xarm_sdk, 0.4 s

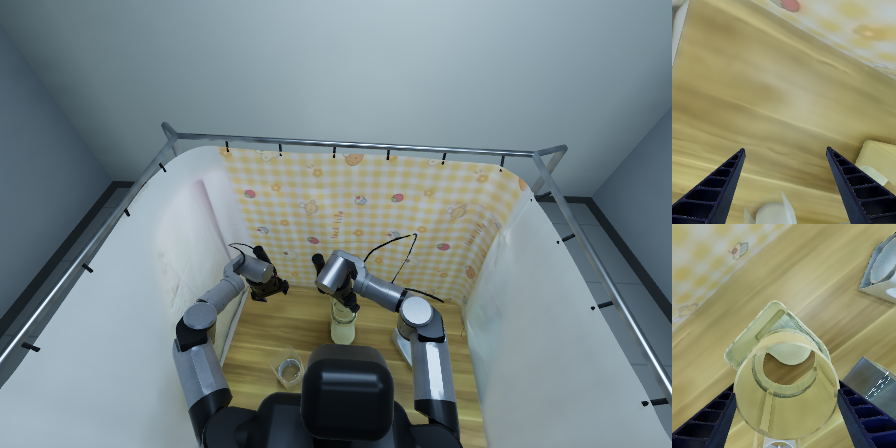R 459 -24 246, 19 -16 -97, -66 -76 0, 82. L 519 258 157, 19 -9 -98, 35 -93 15, 80. Camera -60 -7 1278, 66 2 -75, 4 -100 1
right.set_servo_cartesian([458.8, -23.5, 246.1, -179.8, -14.5, -41.0])
right.set_gripper_position(673)
left.set_servo_cartesian([519.3, 257.7, 157.3, 171.1, -8.2, 21.8])
left.set_gripper_position(654)

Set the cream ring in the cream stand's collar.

right.set_servo_cartesian([457.8, -23.7, 237.8, -180.2, -14.7, -40.9])
right.set_gripper_position(516)
left.set_servo_cartesian([519.3, 257.7, 157.3, 171.0, -8.1, 21.8])
left.set_gripper_position(658)
